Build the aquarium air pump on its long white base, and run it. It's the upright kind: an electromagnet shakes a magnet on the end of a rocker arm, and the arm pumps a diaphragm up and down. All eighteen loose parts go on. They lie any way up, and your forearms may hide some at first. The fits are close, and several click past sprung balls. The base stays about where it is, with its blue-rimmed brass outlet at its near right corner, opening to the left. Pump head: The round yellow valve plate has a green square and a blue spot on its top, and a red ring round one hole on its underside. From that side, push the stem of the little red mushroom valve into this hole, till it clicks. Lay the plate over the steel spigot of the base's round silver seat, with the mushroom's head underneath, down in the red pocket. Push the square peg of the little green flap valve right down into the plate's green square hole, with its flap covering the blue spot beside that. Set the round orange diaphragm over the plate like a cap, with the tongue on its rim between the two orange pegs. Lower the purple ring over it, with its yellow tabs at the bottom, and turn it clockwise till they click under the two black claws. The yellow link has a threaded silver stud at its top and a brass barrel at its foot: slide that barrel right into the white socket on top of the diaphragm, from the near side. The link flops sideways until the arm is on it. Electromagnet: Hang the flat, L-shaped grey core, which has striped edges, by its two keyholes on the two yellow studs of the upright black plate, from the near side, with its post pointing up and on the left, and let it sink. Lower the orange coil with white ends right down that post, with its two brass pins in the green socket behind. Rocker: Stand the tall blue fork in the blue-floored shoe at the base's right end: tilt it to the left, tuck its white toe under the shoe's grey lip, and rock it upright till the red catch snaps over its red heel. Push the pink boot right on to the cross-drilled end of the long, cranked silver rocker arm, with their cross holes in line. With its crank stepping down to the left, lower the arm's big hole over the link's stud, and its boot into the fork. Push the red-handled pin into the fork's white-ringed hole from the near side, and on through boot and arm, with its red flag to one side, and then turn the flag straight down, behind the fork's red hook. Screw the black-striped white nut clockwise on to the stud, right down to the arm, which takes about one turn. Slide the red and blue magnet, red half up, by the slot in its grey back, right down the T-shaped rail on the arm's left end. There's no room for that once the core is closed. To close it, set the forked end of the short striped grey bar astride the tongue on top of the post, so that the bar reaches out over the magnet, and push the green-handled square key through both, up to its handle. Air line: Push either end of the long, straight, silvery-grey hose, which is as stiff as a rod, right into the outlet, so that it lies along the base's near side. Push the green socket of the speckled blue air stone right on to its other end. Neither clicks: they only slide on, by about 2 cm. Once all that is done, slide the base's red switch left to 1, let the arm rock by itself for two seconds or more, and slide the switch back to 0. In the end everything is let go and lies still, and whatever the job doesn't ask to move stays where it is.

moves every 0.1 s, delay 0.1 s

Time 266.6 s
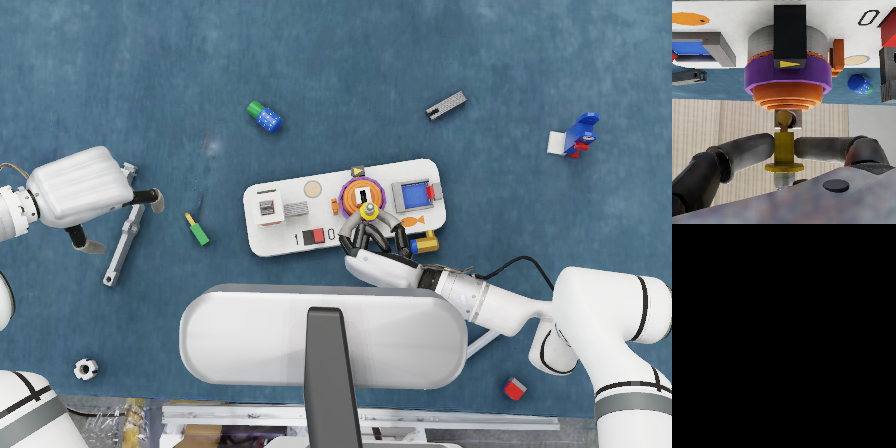C581 R511753292488551585401501486012e572681255 L431725283531586460580499560076e419646254

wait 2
R498500502
R496501503501500501492
R497500505
R498500505
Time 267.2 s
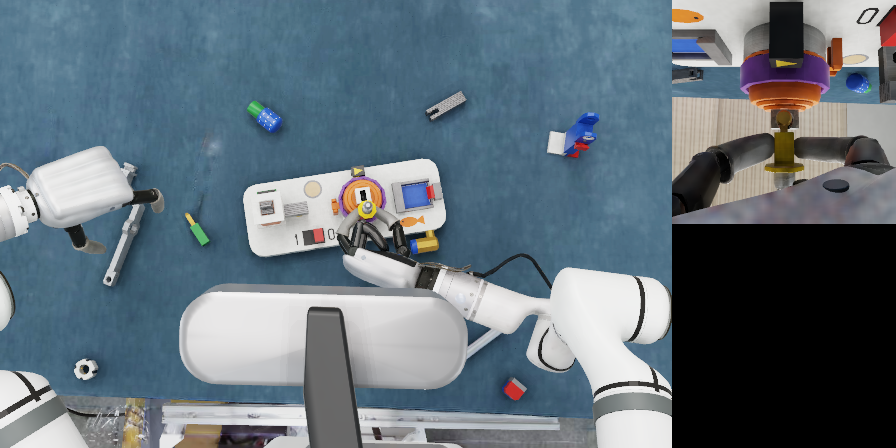C581 R510753293487550586401501485012e572681255 L431725283531586460580499560076e419646254

R499500507
R499499508
R499499509
R499499509
